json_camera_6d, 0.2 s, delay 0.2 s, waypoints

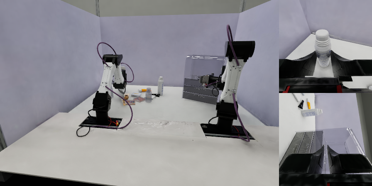R 403 -99 1000, -72 -20 66, 6 -97 -24, 9. L -176 -106 1332, -23 -33 91, 97 -3 23, 45. Camera 403, 0 -95 -32
{"right": {"position": [0.403, -0.099, 1.000], "rotation": [-0.693, 0.134, -0.708, 0.055, -0.970, -0.238], "gripper": 0.009}, "left": {"position": [-0.176, -0.106, 1.332], "rotation": [0.045, -0.942, -0.332, 0.973, -0.035, 0.230], "gripper": 0.045}}

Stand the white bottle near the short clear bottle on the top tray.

{"right": {"position": [0.388, -0.121, 0.972], "rotation": [-0.672, -0.023, -0.740, 0.148, -0.984, -0.103], "gripper": 0.000}, "left": {"position": [-0.146, -0.175, 1.288], "rotation": [0.022, -0.926, -0.377, 0.972, -0.068, 0.224], "gripper": 0.029}}
